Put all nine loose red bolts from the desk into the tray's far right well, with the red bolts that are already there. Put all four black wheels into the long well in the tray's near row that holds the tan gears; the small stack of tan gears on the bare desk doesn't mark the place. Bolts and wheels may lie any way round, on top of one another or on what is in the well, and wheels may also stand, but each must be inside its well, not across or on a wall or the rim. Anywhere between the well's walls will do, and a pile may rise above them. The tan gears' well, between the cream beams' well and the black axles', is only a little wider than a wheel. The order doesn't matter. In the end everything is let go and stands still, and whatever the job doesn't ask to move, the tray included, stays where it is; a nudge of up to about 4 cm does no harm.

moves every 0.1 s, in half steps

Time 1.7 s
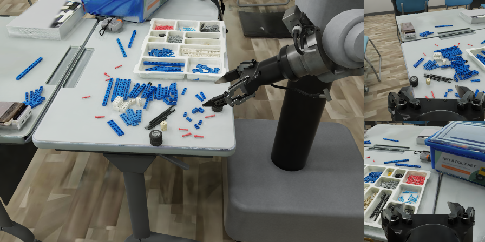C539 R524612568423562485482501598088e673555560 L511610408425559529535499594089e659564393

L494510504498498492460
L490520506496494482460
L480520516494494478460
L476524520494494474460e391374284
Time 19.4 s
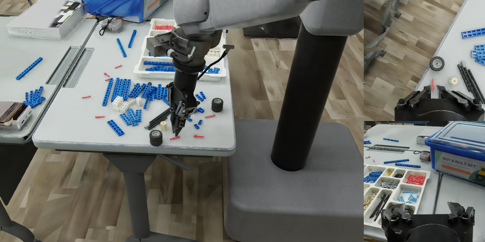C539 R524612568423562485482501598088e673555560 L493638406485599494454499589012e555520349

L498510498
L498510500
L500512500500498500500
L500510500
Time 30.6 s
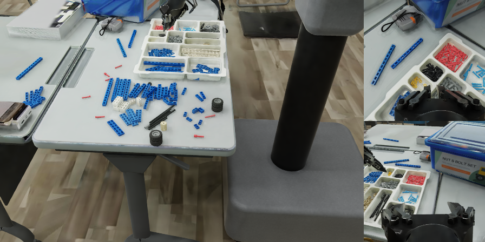C539 R524612568423562485482501598088e673555560 L484628523473587541579496562012e506520410

L520494432496488494500
L520494432496488494500
L518494432496488496500
L518496432496488496500e516476456
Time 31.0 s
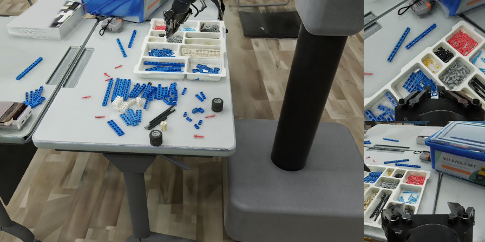C539 R524612568423562485482501598088e673555560 L487627508473589535572495569012e509518399

L520496432496488494500e518476456
L518496430496488496500
L518498430496486496500
L520500430496486494500
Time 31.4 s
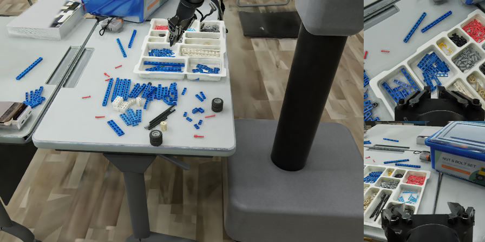C539 R524612568423562485482501598088e673555560 L490626496473591531566494575012e513515391

L518498432498488494500
L518498432498488496500
L518500430496488496500
L520502432496488494500
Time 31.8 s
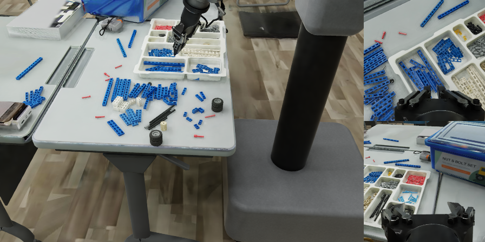C539 R524612568423562485482501598088e673555560 L493626480473593526558494582012e520513380

L518502430496486494500
L518502430496486494500
L518502432496488496500
L518502432496488496500
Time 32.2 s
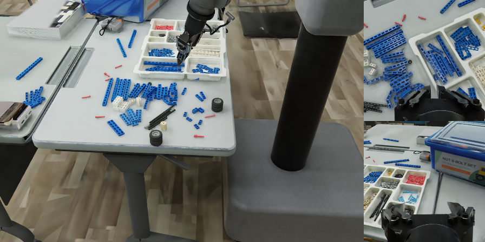C539 R524612568423562485482501598088e673555560 L496627466474594521549494587012e528512370

L520502432496488494500
L518502430496488494500
L516504430496486496500
L518504432496486496500
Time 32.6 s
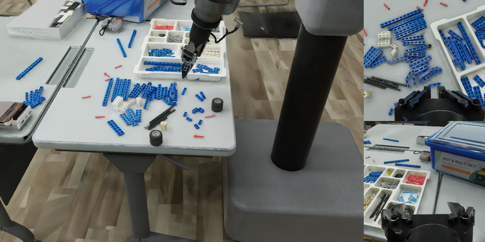C539 R524612568423562485482501598088e673555560 L500628451476596516540495591012e537512361

L518504432496488494500
L516504432496488494500
L516506432498486496500
L518506432498486496500
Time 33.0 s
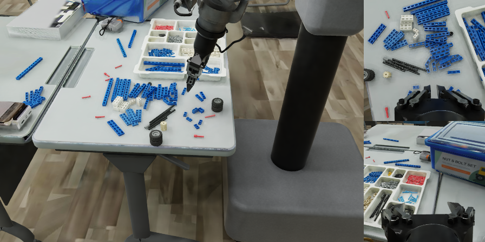C539 R524612568423562485482501598088e673555560 L503629437478597511531496595012e548512354

L518508432496486494500e550488474
L516506434496488494500e546488478
L516508432496488496500
L512510432496486496500
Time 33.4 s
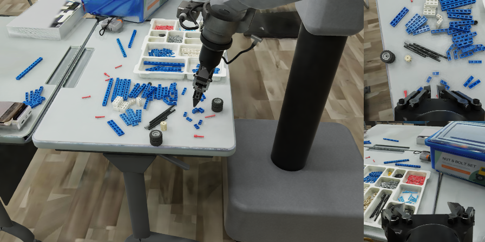C539 R524612568423562485482501598088e673555560 L506630425481598508524497597012e558511349

L508506458498492496500
L504506464498492498500
L506508462498492498500
L508508460498492498500e524494494
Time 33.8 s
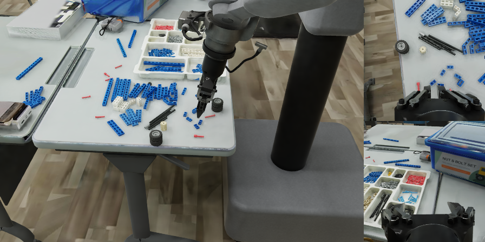C539 R524612568423562485482501598088e673555560 L508632415483598505517498598012e565513346

L504504472498494498500e514490496
L502506478
L502508482498496500500
L504510484500494498500
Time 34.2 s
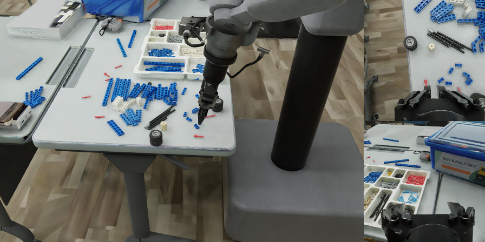C539 R524612568423562485482501598088e673555560 L509634411484599503515499599012e568512345

L504510486
L504508486e496490502
L504508488498498498500e494486504
L500504486
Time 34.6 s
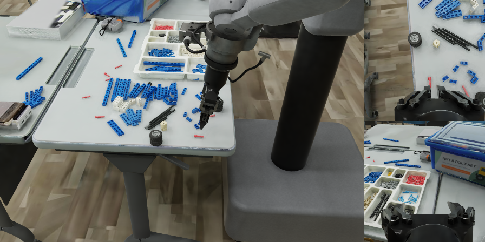C539 R524612568423562485482501598088e673555560 L509635409485599503513499599012e568511345

L500504490498496500500
L500504494
hold
hold
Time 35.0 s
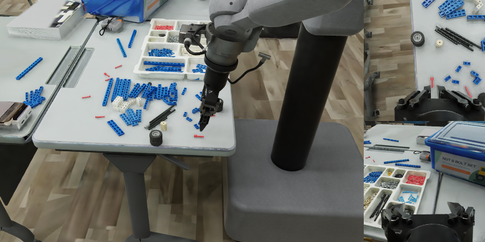C539 R524612568423562485482501598088e673555560 L509636408485599502511500599012e568511345

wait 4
L500504500
L498510500
L496512500
L498508498
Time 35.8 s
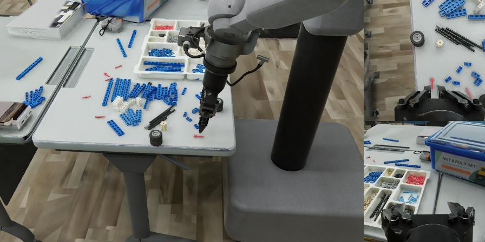C539 R524612568423562485482501598088e673555560 L509637408485599502511500599012e566511346

L498508498500498500500
L496512500e480486508
L498512500e478484510
L498510498
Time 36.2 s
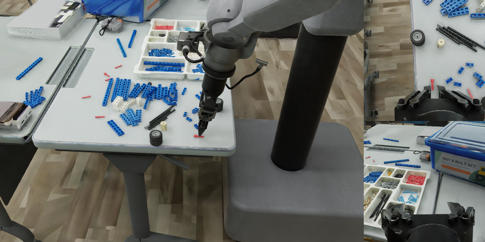C539 R524612568423562485482501598088e673555560 L508640408485599502510500599012e563509347

L496510498
L498510500
L500508500
L500508500
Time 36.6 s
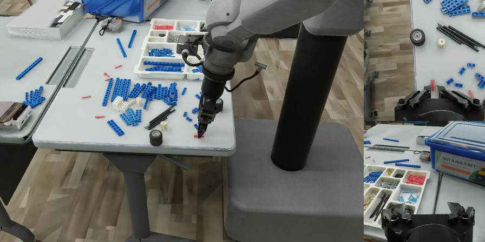C539 R524612568423562485482501598088e673555560 L508641408485599502510500599012e561509348

L498506500
L500506500e488490506
L500500500
L500500500
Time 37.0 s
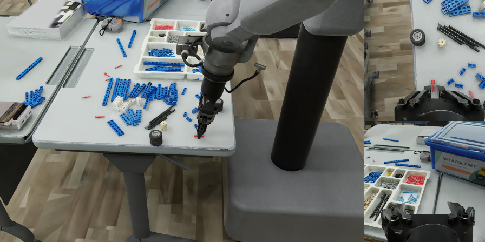C539 R524612568423562485482501598088e673555560 L508642408485599502510500599012e560509348

hold
hold
L498500502500500500488
L498502502500500500488
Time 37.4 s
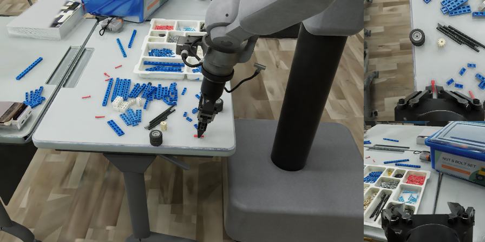C539 R524612568423562485482501598088e673555560 L508642408485599502510500599006e560509348

L498502500500500502495
hold
L502490500e504492500
L504480500e510488498
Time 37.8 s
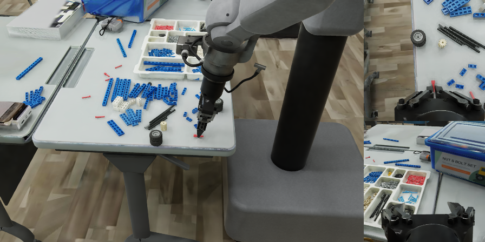C539 R524612568423562485482501598088e673555560 L508641408484599501510500600003e561508348

L500460506
L500446506
L494450516
L492458524
